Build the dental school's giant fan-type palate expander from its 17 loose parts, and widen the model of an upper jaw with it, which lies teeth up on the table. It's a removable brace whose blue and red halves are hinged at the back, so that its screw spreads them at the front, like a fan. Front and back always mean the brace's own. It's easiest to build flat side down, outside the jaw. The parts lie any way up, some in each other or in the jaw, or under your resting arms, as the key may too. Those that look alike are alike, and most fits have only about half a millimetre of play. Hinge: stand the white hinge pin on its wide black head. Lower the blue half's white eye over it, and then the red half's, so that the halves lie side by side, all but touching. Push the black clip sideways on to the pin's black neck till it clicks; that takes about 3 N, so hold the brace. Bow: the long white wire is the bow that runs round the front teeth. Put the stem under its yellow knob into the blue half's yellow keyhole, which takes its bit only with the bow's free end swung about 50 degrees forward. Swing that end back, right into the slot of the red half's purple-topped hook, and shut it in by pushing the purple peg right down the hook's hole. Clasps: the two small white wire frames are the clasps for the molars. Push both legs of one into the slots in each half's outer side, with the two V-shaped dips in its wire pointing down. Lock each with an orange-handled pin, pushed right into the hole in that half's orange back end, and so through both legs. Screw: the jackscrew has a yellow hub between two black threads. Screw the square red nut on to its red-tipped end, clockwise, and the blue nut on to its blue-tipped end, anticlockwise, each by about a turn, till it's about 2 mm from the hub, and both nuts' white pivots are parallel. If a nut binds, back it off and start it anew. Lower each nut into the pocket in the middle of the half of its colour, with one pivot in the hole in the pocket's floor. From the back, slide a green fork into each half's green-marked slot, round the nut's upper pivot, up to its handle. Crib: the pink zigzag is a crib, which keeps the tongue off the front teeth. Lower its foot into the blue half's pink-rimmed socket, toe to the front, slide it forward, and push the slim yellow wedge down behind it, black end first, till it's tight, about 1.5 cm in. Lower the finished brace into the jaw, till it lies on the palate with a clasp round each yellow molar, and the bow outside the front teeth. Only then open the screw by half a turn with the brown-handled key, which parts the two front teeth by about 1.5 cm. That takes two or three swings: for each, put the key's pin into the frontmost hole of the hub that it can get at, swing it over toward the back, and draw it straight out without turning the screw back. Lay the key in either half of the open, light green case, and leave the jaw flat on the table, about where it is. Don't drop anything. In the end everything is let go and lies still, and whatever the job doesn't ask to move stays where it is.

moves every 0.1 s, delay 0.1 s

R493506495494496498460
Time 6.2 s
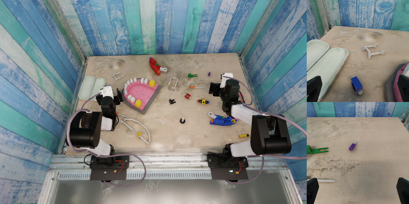C560 R591704395508544589600496493091 L430708385478523595597500522091

R486512490488492496460
R477512486483488493473
R470504486483484492493
R466492488485482492500
R467486487486482492500
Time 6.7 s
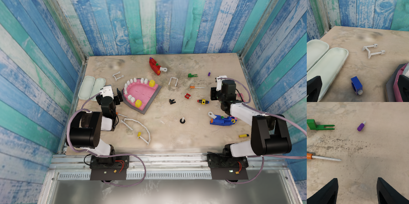C560 R584711390501561579599488507045 L430708385478523595597500522091

R467488484486481492500
R467491481485481492500
R468493478484481492500
R469492478485481491500
R470493477485481491500
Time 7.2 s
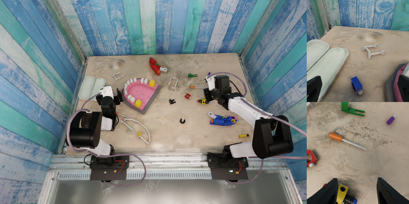C560 R572709385492574566593482532045 L430708385478523595597500522091

R471496476484481491500
R472500474483480491500
R473503473482480491500
R474506470482480490500
R474506469482480490500
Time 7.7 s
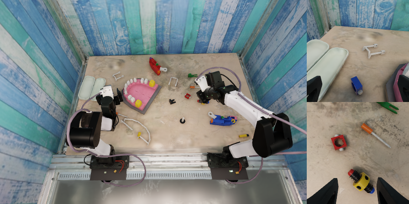C560 R561708377487585550580480556045 L430708385478523595597500522091

R475505469483480491500
R477505469483480491500
R478505468483481490500
R479506467482480490500
R480506465482480490500
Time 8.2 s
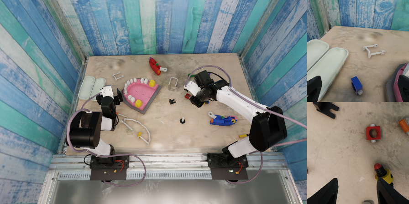C560 R550710368487594531562483577045 L430708385478523595597500522091

R483506463481480490500
R485505462482481489500
R486504464483482490500
R492503470485486492500
R494502474487488493500
